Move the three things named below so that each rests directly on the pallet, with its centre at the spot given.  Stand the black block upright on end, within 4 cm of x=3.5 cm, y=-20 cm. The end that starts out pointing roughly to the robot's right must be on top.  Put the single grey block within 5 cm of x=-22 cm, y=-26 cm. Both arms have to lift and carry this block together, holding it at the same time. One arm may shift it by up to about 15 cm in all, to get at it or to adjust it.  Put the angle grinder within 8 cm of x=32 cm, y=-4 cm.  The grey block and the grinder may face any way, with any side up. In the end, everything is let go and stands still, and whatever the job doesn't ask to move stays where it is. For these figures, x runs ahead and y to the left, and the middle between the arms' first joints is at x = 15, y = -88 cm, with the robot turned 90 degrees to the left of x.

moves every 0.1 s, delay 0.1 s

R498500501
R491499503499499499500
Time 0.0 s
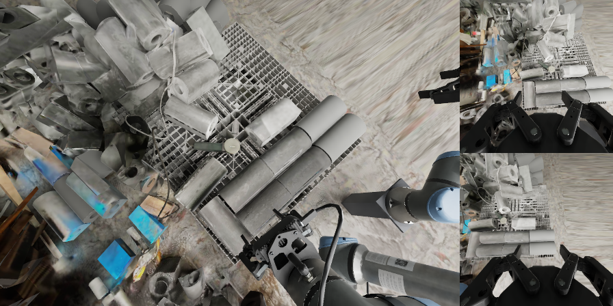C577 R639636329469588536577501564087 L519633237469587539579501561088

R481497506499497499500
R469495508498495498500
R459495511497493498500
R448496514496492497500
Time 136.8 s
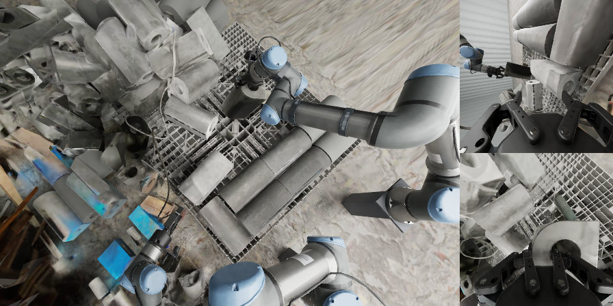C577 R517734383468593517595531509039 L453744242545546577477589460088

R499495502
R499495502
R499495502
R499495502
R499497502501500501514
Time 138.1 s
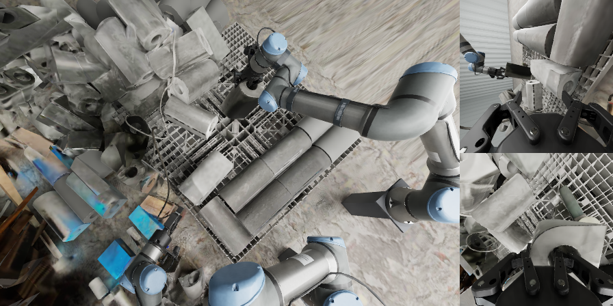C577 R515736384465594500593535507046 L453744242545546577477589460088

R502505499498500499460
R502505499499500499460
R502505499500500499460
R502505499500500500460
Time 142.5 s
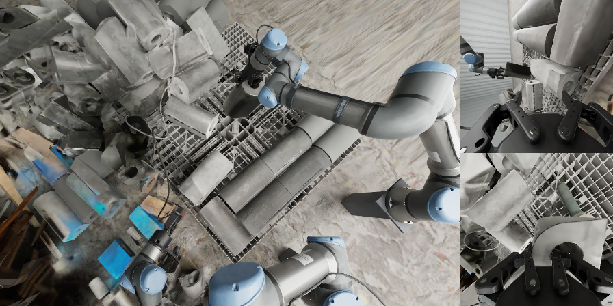C577 R517735384467594497594533505038 L453744242545546577477589460088

hold
hold
hold
hold
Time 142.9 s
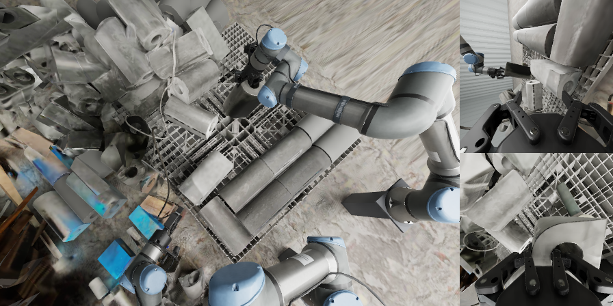C577 R517735384468595497595532505038 L453744242545546577477589460088

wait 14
R500497500
R500495500
R500491500
R500486500
R499481501
R497477502
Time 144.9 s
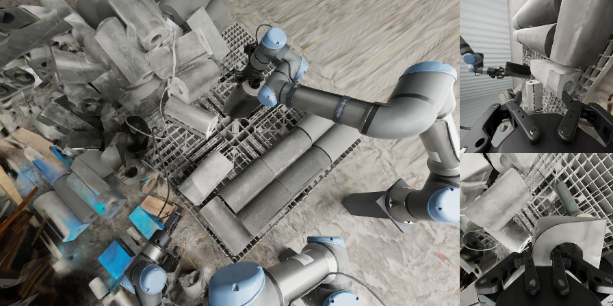C577 R518735384469595496595531505038 L453744242545546577477589460088

R498477501
R499480498
R502484493
R504488488
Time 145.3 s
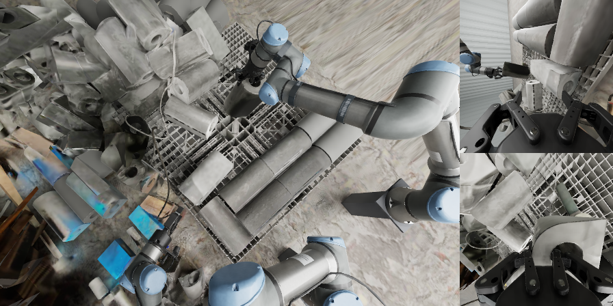C577 R518730383469595496595531505038 L453744242545546577477589460088

R503491492
R501490492
R501490491
R503490485
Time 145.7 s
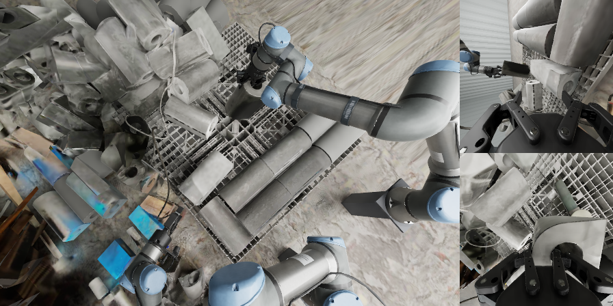C577 R520729379469595496595531505038 L453744242545546577477589460088

R501490488
R501490489
R501491488
R501491485
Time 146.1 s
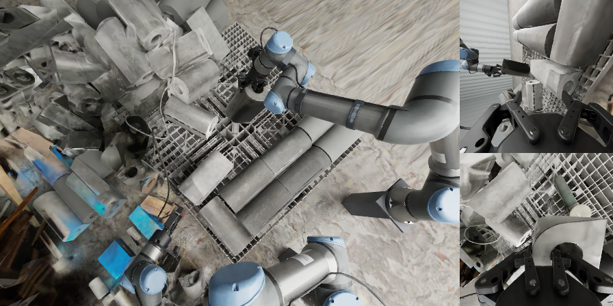C577 R521729373469595496595531505038 L453744242545546577477589460088

R501491485
R500491487
R501491487
R500492486
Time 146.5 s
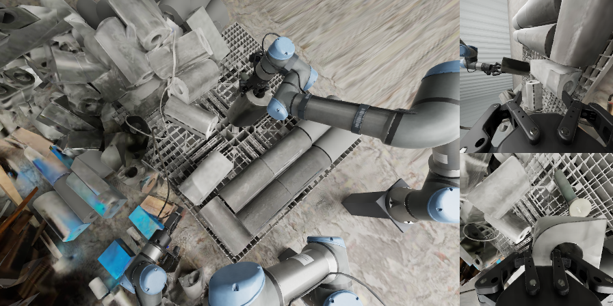C577 R522729368469595496595531505038 L453744242545546577477589460088

R500492485
R500492485500500502490
R500492486
R500492486
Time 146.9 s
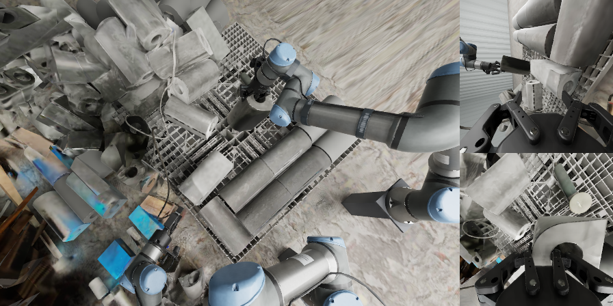C577 R523728362469595496595531505038 L453744242545546577477589460088

R499493485
R499493485
R498493485
R498493486
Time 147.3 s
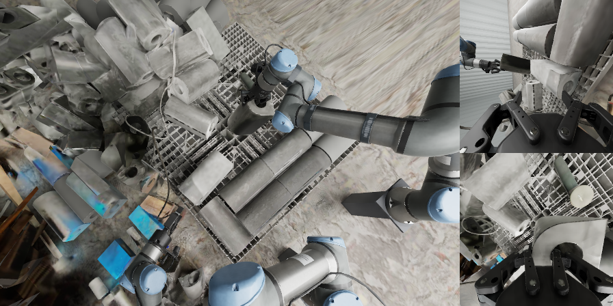C577 R523729356469595495595532505038 L453744242545546577477589460088

R499493485
R499493485
R498493490
R497493491
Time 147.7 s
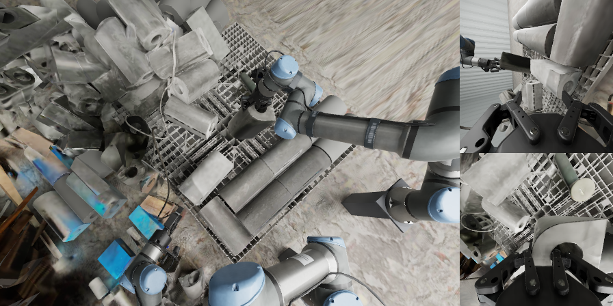C577 R524729350469595495595532505038 L453744242545546577477589460088

R498494490
R498495485
R497495485
R497494485
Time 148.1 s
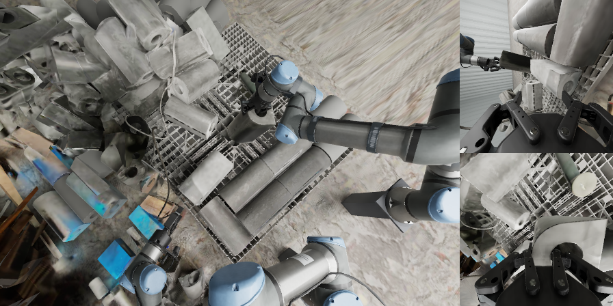C577 R523729346469595495595532505038 L453744242545546577477589460088

R497494488
R497494488
R496495488
R496496485
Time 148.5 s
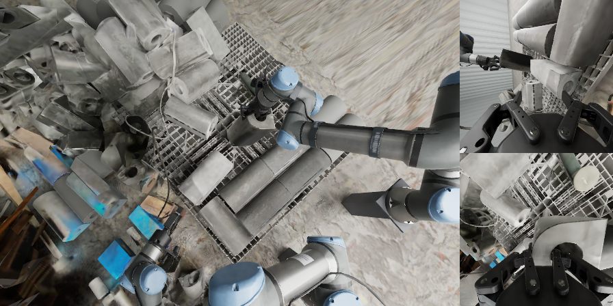C577 R523730341469595495595532505038 L453744242545546577477589460088

R496496485
R497495488
R496495489
R495495491
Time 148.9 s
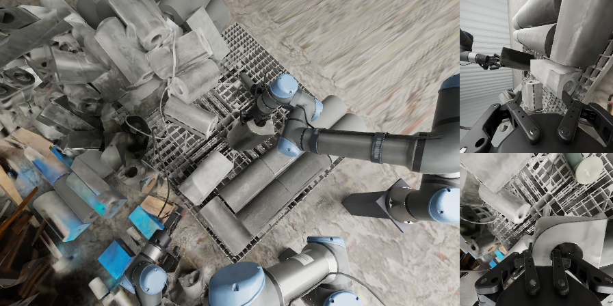C577 R522730335469595495595532505038 L453744242545546577477589460088

R495496489
R496496490
R496495493
R496495495
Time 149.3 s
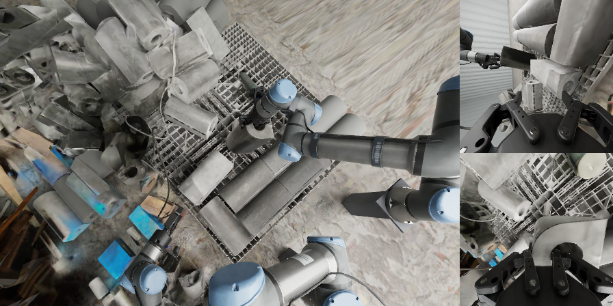C577 R522731331469595495595532505038 L453744242545546577477589460088

R496495495
R496495494
R497495496
R497496500
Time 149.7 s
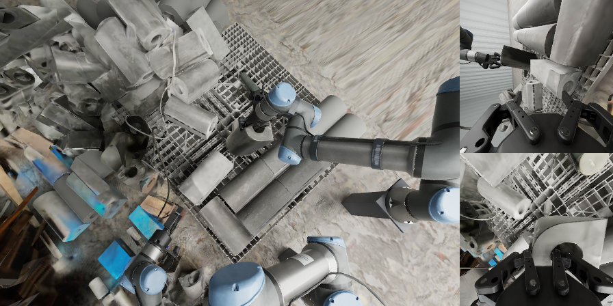C577 R521732329469595495595532505038 L453744242545546577477589460088

R497498501
R497500501
R498502501
R499501501
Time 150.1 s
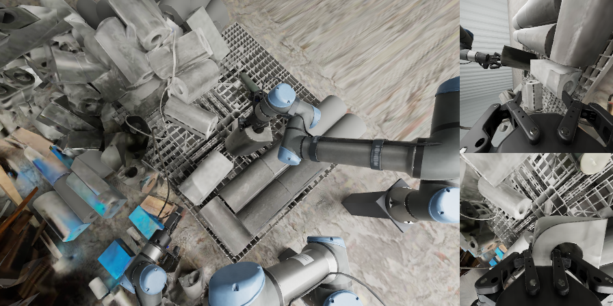C577 R520732329468595495595532505038 L453744242545546577477589460088

R499501501
R499500501
R499501501
R499500501
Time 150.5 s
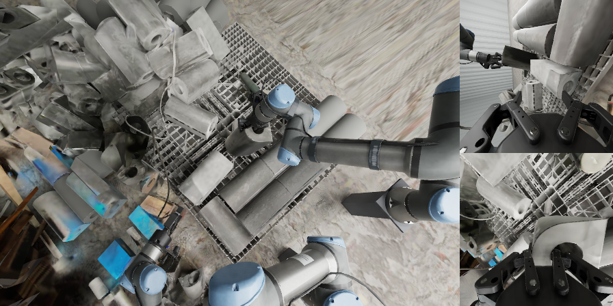C577 R521734329468595495595532505038 L453744242545546577477589460088

R499500501
R498499502
R498499502
R498499502
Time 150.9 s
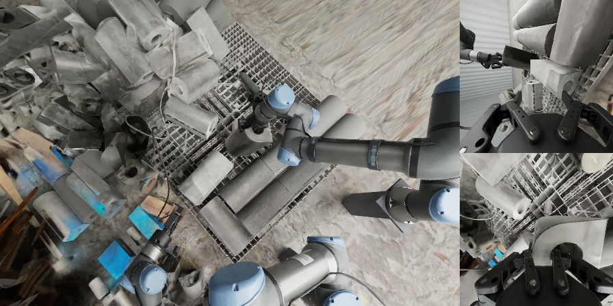C577 R521735328468595495595532505038 L453744242545546577477589460088

R498498502
R498499502
R498500501
hold
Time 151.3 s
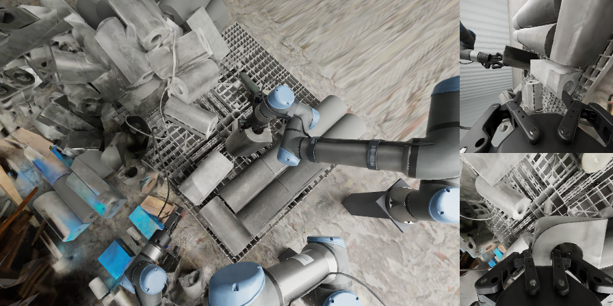C577 R520735329468595495594532505038 L453744242545546577477589460088

R499501501
R500502501
R500503501
R501503501
